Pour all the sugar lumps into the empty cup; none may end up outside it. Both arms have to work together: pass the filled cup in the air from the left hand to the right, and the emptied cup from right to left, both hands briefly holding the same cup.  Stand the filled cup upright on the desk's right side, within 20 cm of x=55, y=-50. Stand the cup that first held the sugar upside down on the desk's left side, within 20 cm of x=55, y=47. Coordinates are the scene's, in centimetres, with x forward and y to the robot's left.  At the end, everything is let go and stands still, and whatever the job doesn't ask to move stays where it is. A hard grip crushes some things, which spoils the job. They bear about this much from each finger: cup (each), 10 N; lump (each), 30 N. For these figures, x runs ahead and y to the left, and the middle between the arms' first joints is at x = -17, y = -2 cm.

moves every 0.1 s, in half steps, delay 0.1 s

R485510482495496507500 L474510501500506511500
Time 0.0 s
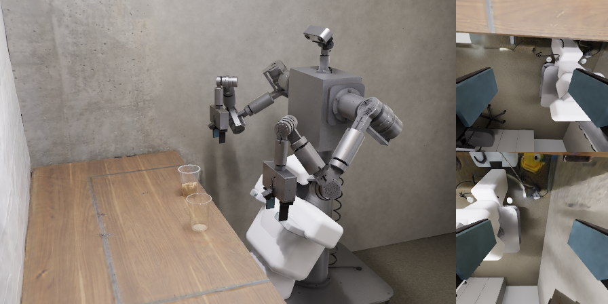C520 R487682802499600501466498594083e503658838 L537679600496600499464499593082e579656597

R468518465488494515500 L452522504501512520500
R457526448484490522500e514506526 L434532506501518526500
R445532434481486529500e521512524 L418536511501522532500
R447532434480486531500 L422534515502522535500
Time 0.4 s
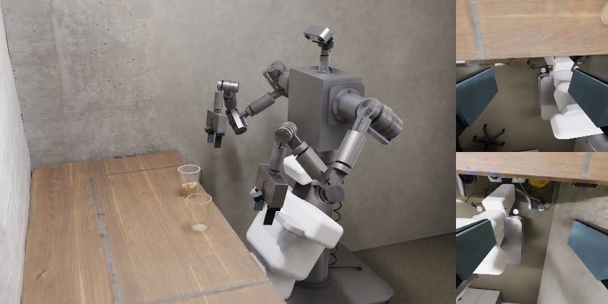C520 R477687790483598487458504591083e506660840 L521684603473596503477491597082e584660597

R453528428477486530500 L427530519504522537500
R459524430478486531500 L432528523502522535500
R465520430478484531500 L437524526502522535500
R474518431478484532500 L444520531502522535500
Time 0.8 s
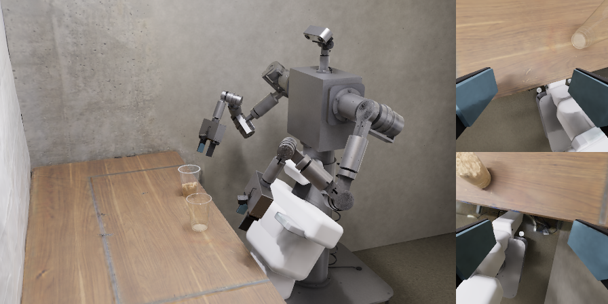C520 R467692773463587467446509584083e515667843 L504689607447584512499485599082e592667599

R479516435478486531500 L452520534502522535500
R487510436478484531500 L457514538504522536500
R493506438478484531500e564536506 L465514538504522536500
R503506439477486530493e566534506 L473510541502522535493
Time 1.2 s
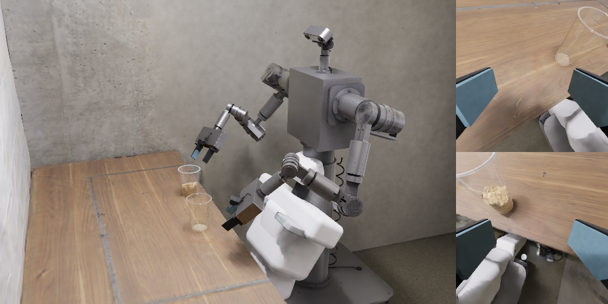C520 R464693758448567447435508575083e527674846 L494691614427564524520487597082e601674603

R508502441477486530493 L482510545502522535493
R517502447478484531500 L489506547504524536500
R523498449478486531500 L496506547505524534500
R528498457482488526500 L502506541502520530500
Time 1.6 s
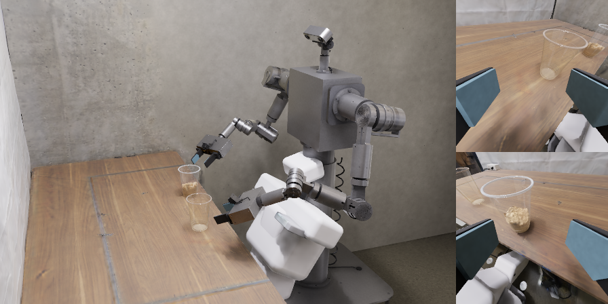C520 R466692746441542431425505566077e541680847 L490690625417540540541493591077e610678605

R528498463484488522500e544510503 L509504539503516527500
R521498476488490517500e528504506 L510504531504514518500
R517500487493494513500 L510506520502510513500
R510498491495498507500 L504504512500504506500
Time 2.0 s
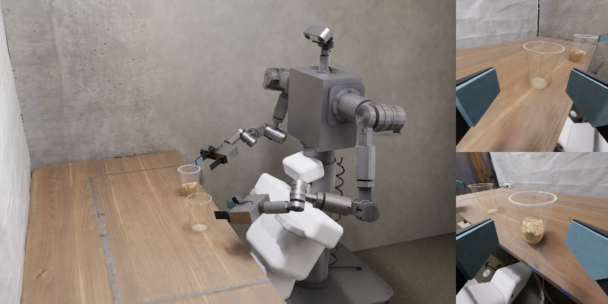C520 R471691740441526423421501561077e549683847 L491690631416525548550500587077e614679604

L502504505
Re492496506 L501502504
Re489496507 L501504504
L501502504
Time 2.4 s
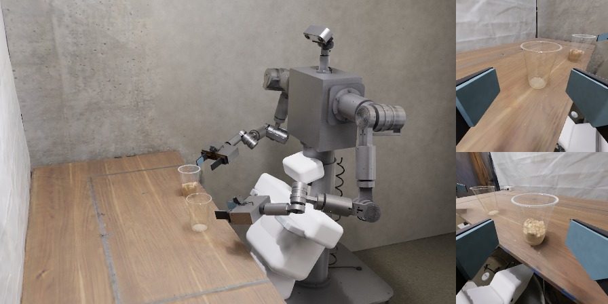C520 R471691740441526424421501561077e551683846 L492691631416525548550500587077e615679604

L501502504
hold
R496524499495498502506 L496524511504500506506
R491548497491498507506 L490544522507500511506
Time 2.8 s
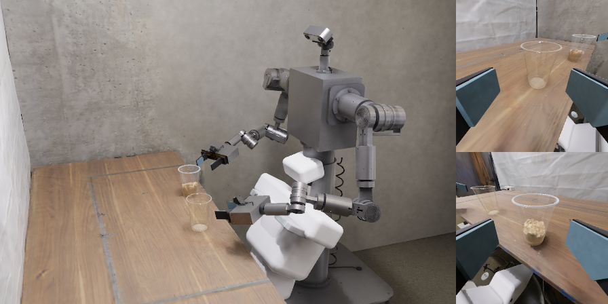C520 R471692739442523422420501560080e553684843 L491692631415522548550501587080e614680607

R483572489488502510500 L478566537510500514500
R475586480481502512500 L468576548514502520500
R464562464484500509500 L449552548513500517500
R454524443487500506500 L431518545512498515500
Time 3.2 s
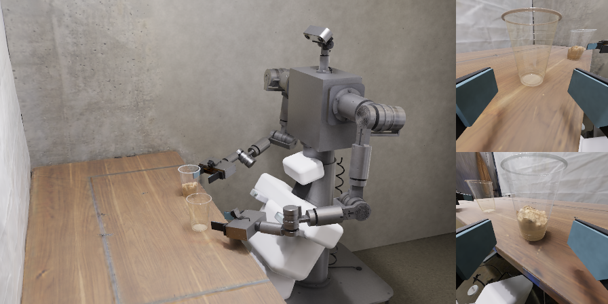C520 R465708735440509421420500561082e560688829 L485707641414509550550500586082e606682618

R459504447494500504500 L440504538506500508500
R469498457e475498444 L449496529
R475496463e481496453 L460494524
R476496466 L465492521
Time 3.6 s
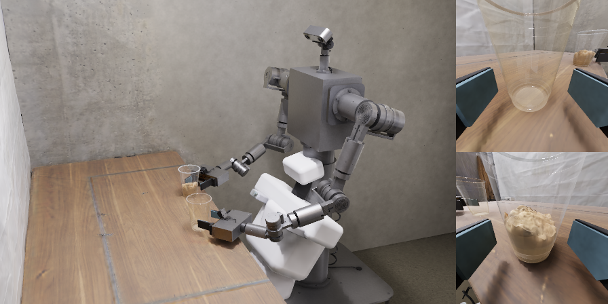C520 R458708725439506421421500561082e554688816 L473707648414504551551500586082e592679626

R482488474 L473484516
R486480480 L479478512
R493490489498500499491 L488488509500500500492
R498496495498500499491 L497496503502500501492
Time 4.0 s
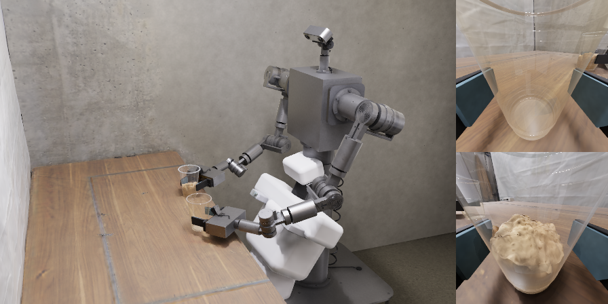C520 R454705721439505421421500561077e551687812 L469705650414504550550500586078e588677627

hold
hold
hold
hold
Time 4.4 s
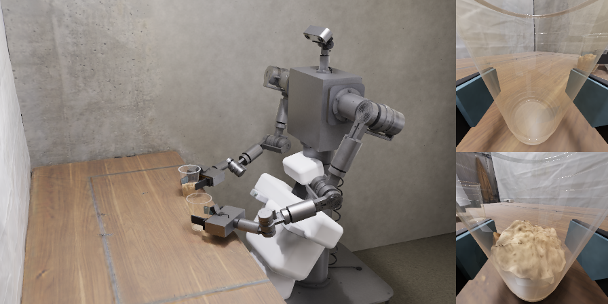C520 R454705721439505421421501561076e550687813 L469705650414503550550500586076e588678627

R505468498 L501488503
R510436495 L501476503
R520408490498496495500 L499462508
R529388485494492487500 L499452515499502504500
R544386478490486480500 L499450525500504511500
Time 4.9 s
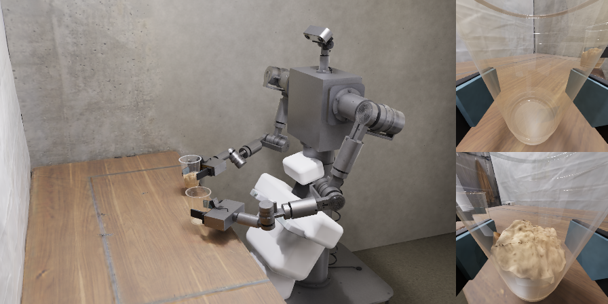C520 R458687719441507420420508559076e545685821 L468696653414502551551500586076e590679628

R552392472487482472500 L497450531503502514500
R565402466485482469500 L495450537503502514500
R574410460485484469500 L494452540503504516500
R583424451485482469500 L493456544503504516500
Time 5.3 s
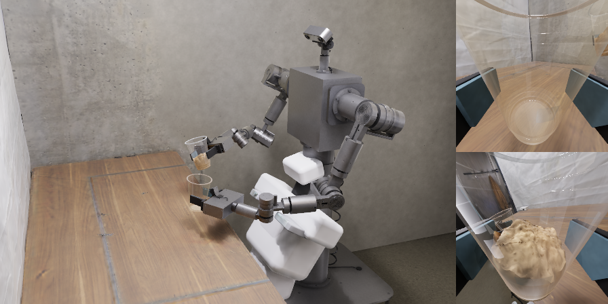C520 R472666712454511412419534547075e530680829 L468685660415491553552505585076e590679631

R590434445484482469500 L492458546503502514500e489498517
R587446429484484467500 L494460547503502514500e488496515
R583456417484484467500 L495466549501504515500
R575468404482482466500 L494468547502502513500
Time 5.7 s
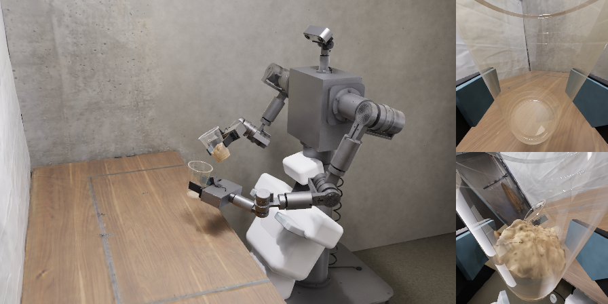C520 R490654697468510406426559531075e526678819 L466677670418481554553510584076e587678637

R565480396482482466500 L492472540502502511500
R550490401485486471500 L494478534503502510500
R537498407489488473500 L494482528504502508500e487492502
R527500431490490480500 L496488522500502506500e490494492
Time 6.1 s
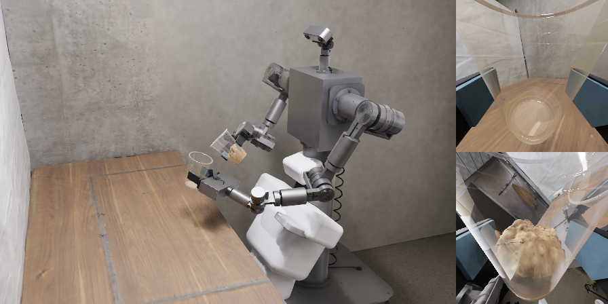C520 R502653675482505402440578515075e529677803 L465671678421473555554512584076e584677641

R517500453494492487500 L498492516499502504500
R506502477498496493500 L499496508
R502498494
hold
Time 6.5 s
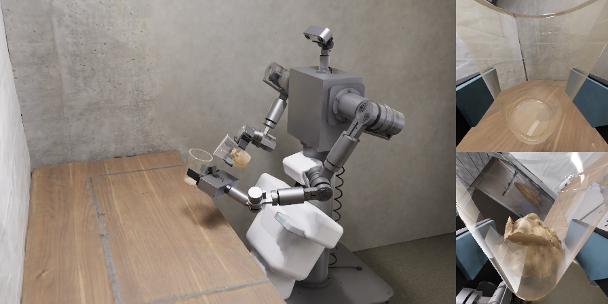C520 R504653669485504401444582511075e529676797 L464671680422473556554513583076e583676641

hold
hold
hold
R496494501497502490500
R490488503495502479500
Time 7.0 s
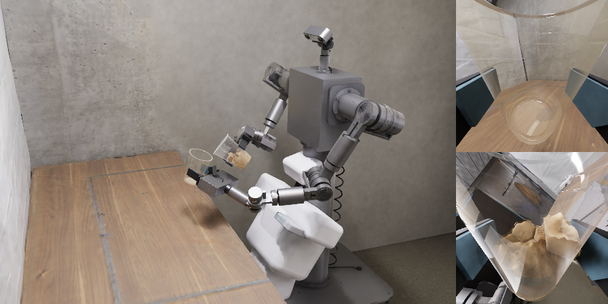C520 R504652669485503401446584511075e529676797 L464671680422472556554514583076e583676641

R486482503494500470500
R482478504492500463500
R482476502492500463500
R484476503492500463500
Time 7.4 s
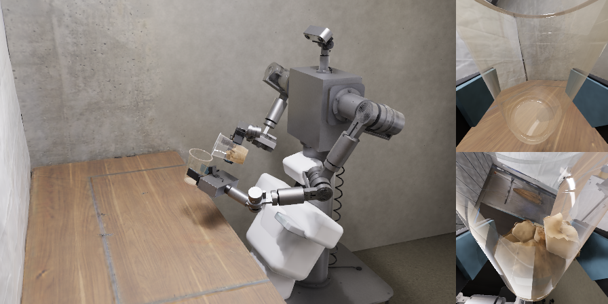C520 R500649669485502401471595506075e529675796 L464671680422472556554514583076e583676641

R483474505492500463500
R482476504492500463500e484490498
R484480503494500468500e480490501
R486484503496500475500
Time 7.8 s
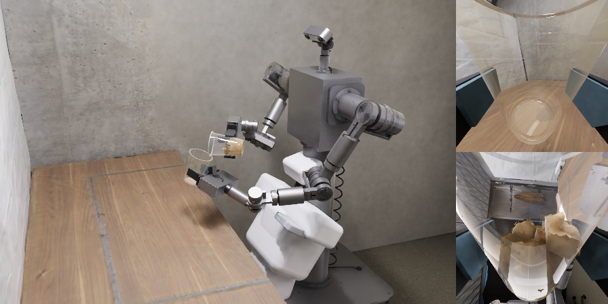C520 R497644670486501401498600501075e528674794 L464671680422472556554514583076e583676641

R489486502495500479500
R491488501495500483500
R493490502497502486500
R494490500497500486500e483492505
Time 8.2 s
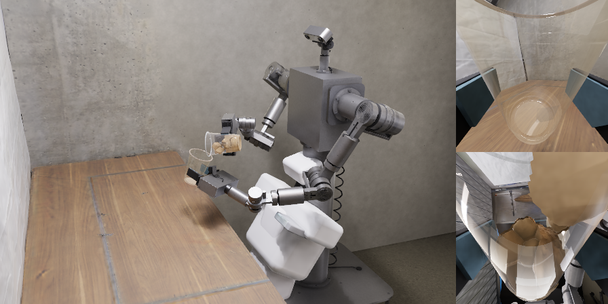C520 R495641671485499401512599498075e526673794 L464671680422472556554514583076e583676641

R494490500497500484500e476488508
R490492503498500487500
R491490501498500487500
R490492503498500487500
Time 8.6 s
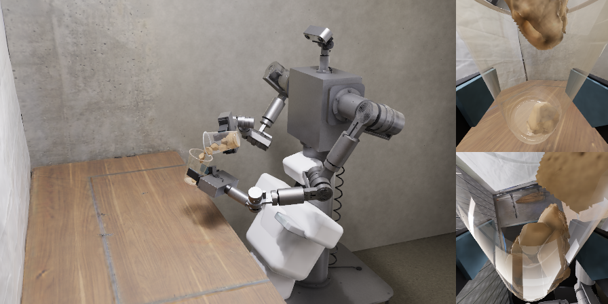C520 R493640671485500401524597496075e524672794 L464671680422473556554514583076e583676641

R491490501497500486500
R491492501497500486500
R490490503495500483500e485492507
R486490503496500482500e483490507
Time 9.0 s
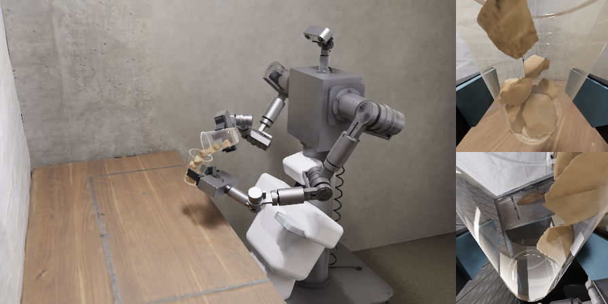C520 R491637671485498401537593492075e523671794 L464671680421473556554513583076e583676641

R484492503497500480500
R484490503495500477500
R487492502496500482500
R491494501498500487500
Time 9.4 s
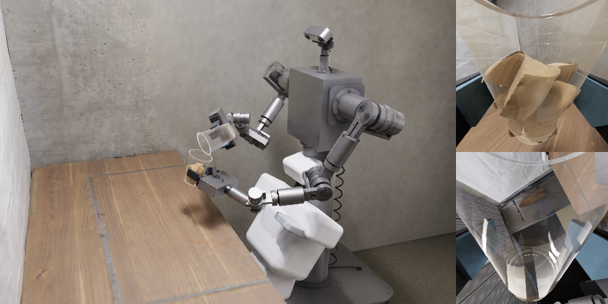C520 R488635672485497401550586490075e521670794 L464671680421473556554513583076e583676641

R496498501498500493500e486494510
Re488494510
hold
hold
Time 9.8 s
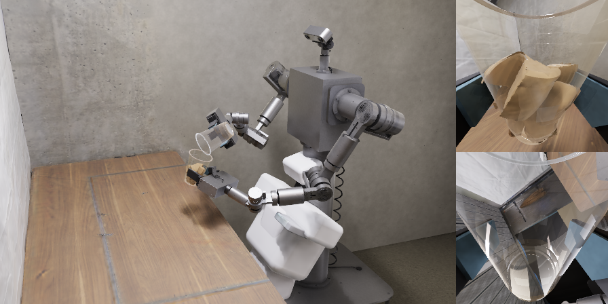C520 R488634672485497401553584489075e519669796 L464671680421473556554513583076e583676641

hold
R505500527507502515500
R508500554515504531500
R504504578521506543500
R502510596525508554500
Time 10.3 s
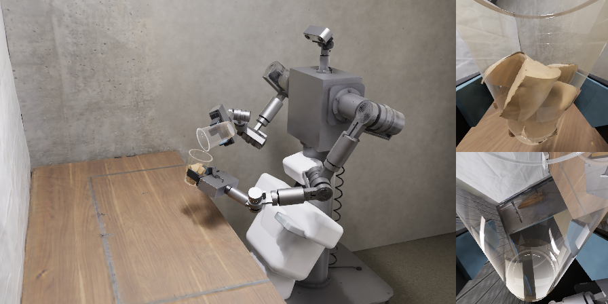C520 R488635683482504402533594497075e517670804 L464671680421473556554513583076e583676640

R488520600525508556500 Le500500481
R476528596525508556500 Le500500477
R460540588527510556500 L503500503499504497500
R449546577527508556500 L505494504498506493500
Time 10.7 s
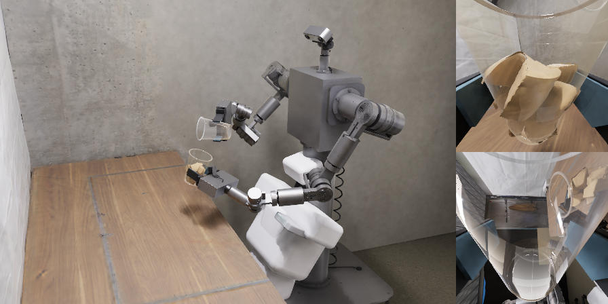C520 R484640703472512405490598515075e513669822 L465671680422473556555513583076e583676637

R439556563527508554500 L511494506496510488500
R430560554527510554500e507496558 L514492509495514485500
R429564545527510554500 L515492512493516485500e492480416
R428566540525508554500 L515494512493518485500e485468416
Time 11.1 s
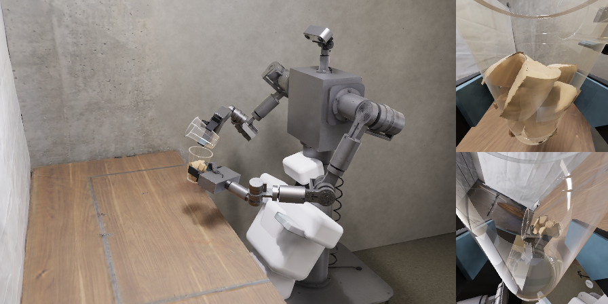C520 R469652715459516410451580536075e513668836 L467668682425483564564509577076e582674626

R432572535527508554500 L517496512493518485500
R435576534527510554500 L517494511493516483500
R444582527525508554500 L516498510493516483500
R448590522525508554500 L516502510493516485500
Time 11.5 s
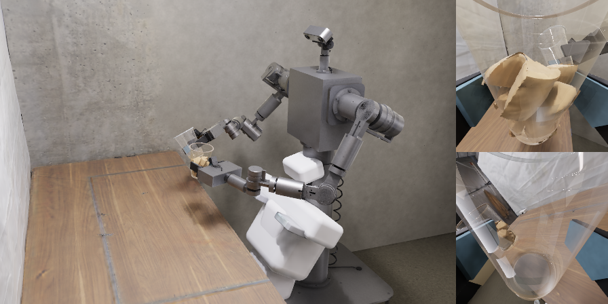C520 R455668722447513416426542553075e523674836 L469665684433494574574504567076e578666613

R462598512526510552500 L513500507494512487500
R473602505526510552500 L511502506495510490500
R483602500516506533500 L509506503497506490500
R487604500506504513500 L508506503498504493500
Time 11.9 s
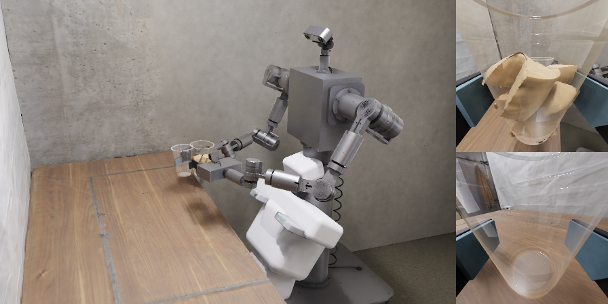C520 R448689724439506421421502561075e540684822 L471663685439501579579501561076e575660607

R490580499 L508508503
R494560498 L504510499
R498544499 L504510499
R498534499 L504510501
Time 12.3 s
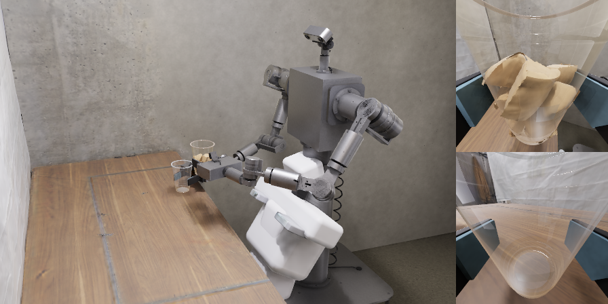C520 R447705724438506422422500562075e546686811 L471663686440502580580501560076e574658606

R498516499 L504512499
L503506499
hold
hold
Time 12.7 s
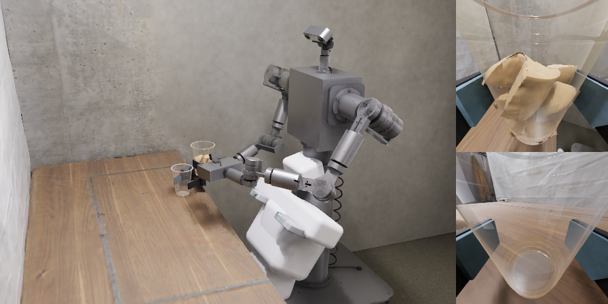C520 R446706724438505422422500562075e546686809 L472664686440503580580500560076e574658605

hold
hold
R500500500500500500507
R502500501500500500507
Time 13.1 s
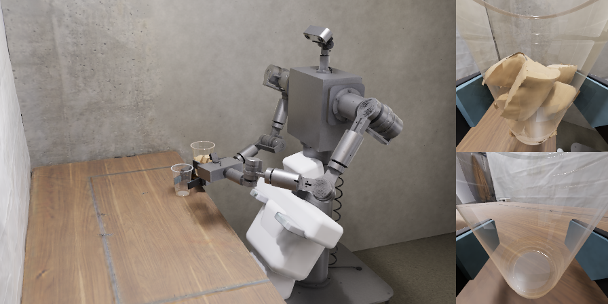C520 R446706724438505422422500562079e547686810 L472664686440503580580500560076e574658605

R520496526
R539494550
R553466566502492501500
R559436572504484499500
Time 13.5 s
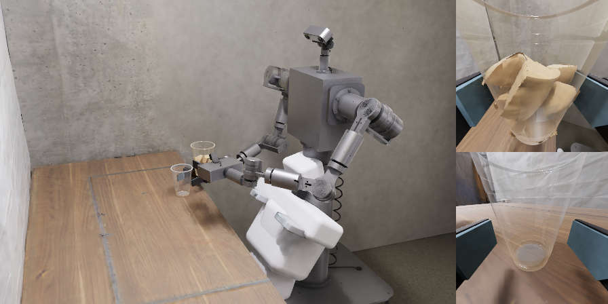C520 R453702733440505421420501561081e547685823 L472664686440503580580500560076e574658605

R545412540511472498500
R528390504513462498500
R527390471515458501500
R526398450515460501500
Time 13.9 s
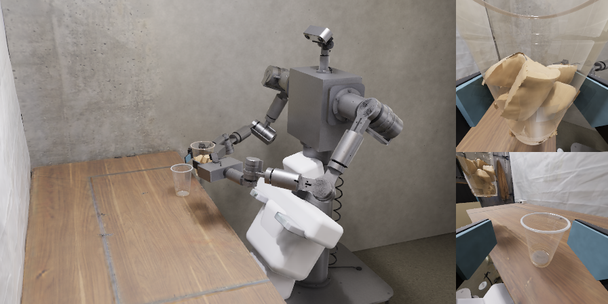C520 R462680734463513408407500538081e529672848 L472664686440503580580500560076e574658605

R528402434515460501500
R529406425513460500500
R527416431510464501500
R524424434508470501500e423406447
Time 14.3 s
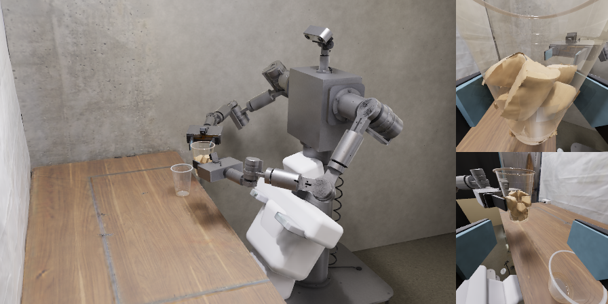C520 R469660719492522403400499508081e502649848 L472664686440503580580500560076e574658605

R518446449507478498500e449430454
R513464464506484500500
R506484483502492501500
R501494496
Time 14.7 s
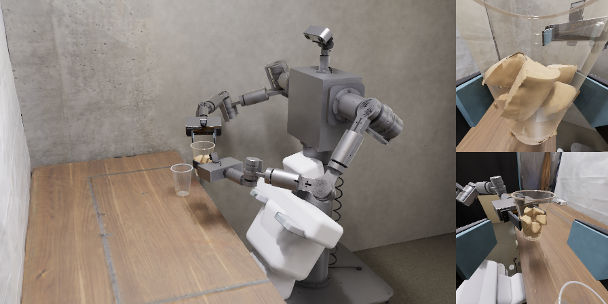C520 R472651711504525403400500495081e493639840 L472664686440503580580500560076e574658605

hold
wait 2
R501530492496500499500
R500556483492500499500
R502582471488500498500
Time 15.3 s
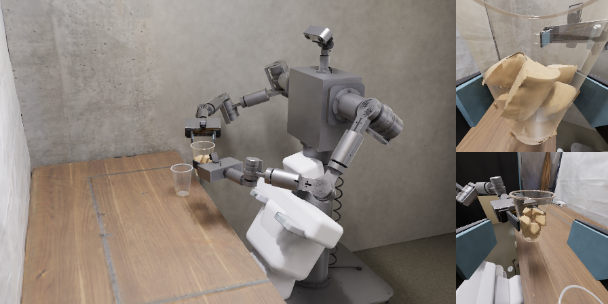C520 R472657709505522403400499495081e496645836 L472664686440503580580500560076e574658605

R501598462486500497500
R506586443487500495500
R505566427489500496500
R507532428494500498500
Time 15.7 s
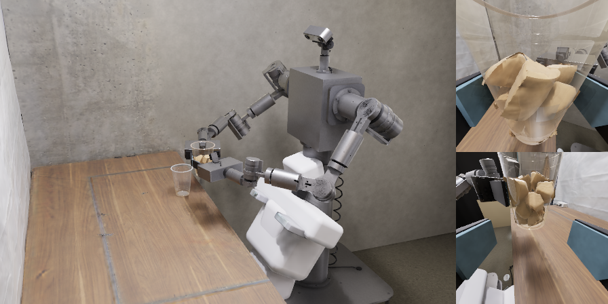C520 R472675697505513401400500495081e504660823 L472664686440503580580500560076e574658605

R507506432
R505496444
R504496455
R503492461
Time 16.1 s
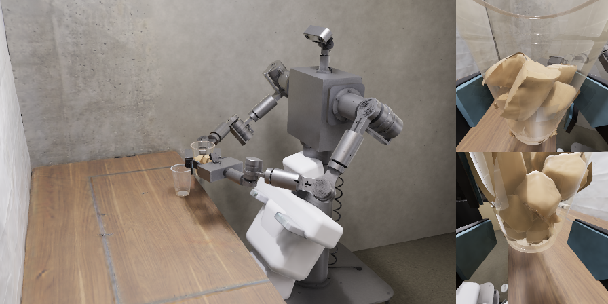C520 R472676685504512401400501496081e506661810 L472664686440503580580500560076e574658605

R503488467
R502492482500500500485
R502498494500500500485
R500500500500500500494
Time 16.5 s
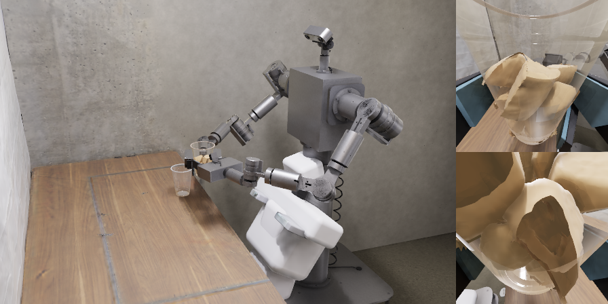C520 R473675681504512401400501496069e506660805 L472665685440503580580500560076e574658605

hold
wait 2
R500500500500500500505
R501500498500500500505
R500500500500500500495
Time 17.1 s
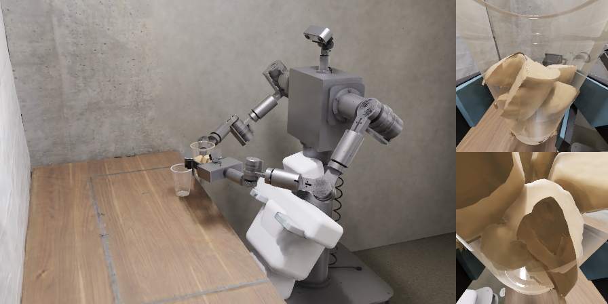C520 R473675681504512401400501496072e506660805 L472665685440503580580500560076e574658605

R500500500500498500494
hold
hold
hold
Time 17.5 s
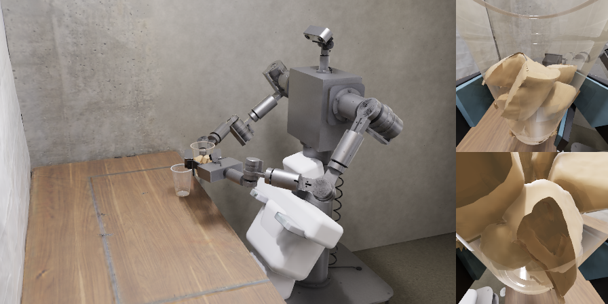C520 R473675681505512401400501495068e506660805 L472665685440503580580500560076e574658605

hold
L500500500500500500507
L500500500500500500507
R482498527 L512500483
R461498554 L523498466
